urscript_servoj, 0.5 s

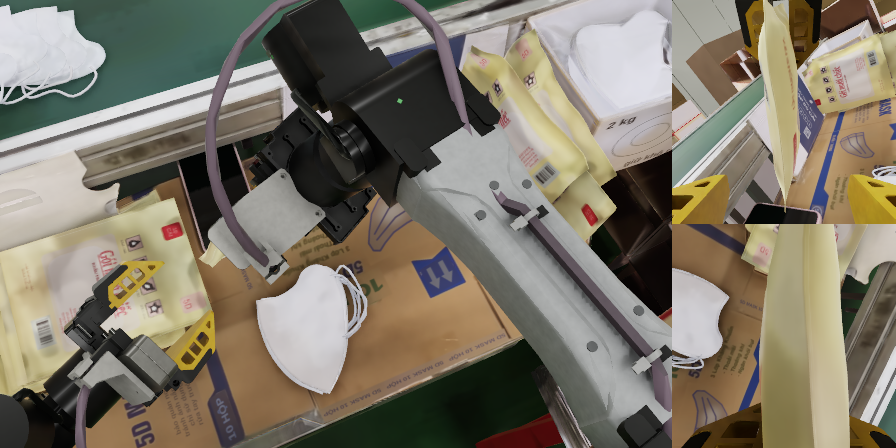R joints 23 99 101 -69 -16 -103, 346 -2 238, 24 41 -88, 71 54 45, 9. L joints 12 78 13 72 66 24, 289 107 198, 59 -81 4, -68 -53 -50, 60. Camera 59 7 806, 41 -9 -91, -21 -98 0
servoj([0.3957, 1.7197, 1.7594, -1.2016, -0.2837, -1.7981]) # right
rq_move(230) # right
servoj([0.2044, 1.3627, 0.2191, 1.2649, 1.1445, 0.4145]) # left
rq_move(91) # left

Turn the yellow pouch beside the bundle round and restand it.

rq_move(246) # right
servoj([0.0231, 1.4017, 0.2971, 1.1909, 0.9395, 0.4229]) # left
rq_move(143) # left
